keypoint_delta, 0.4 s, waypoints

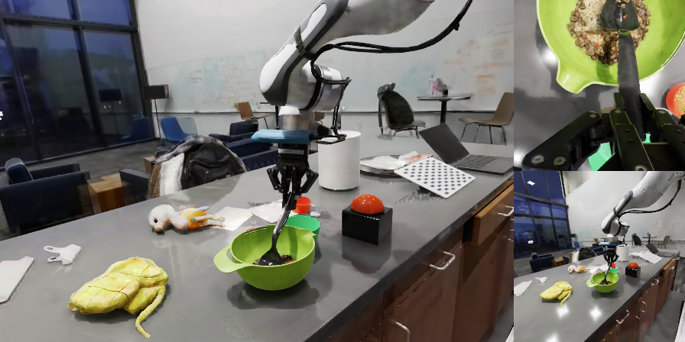R 60 287 722, -15 96 -23, -85 -1 53, 20. Camera 428, -2 26 96, 100 7 0

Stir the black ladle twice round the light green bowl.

R508525514476490484508490460
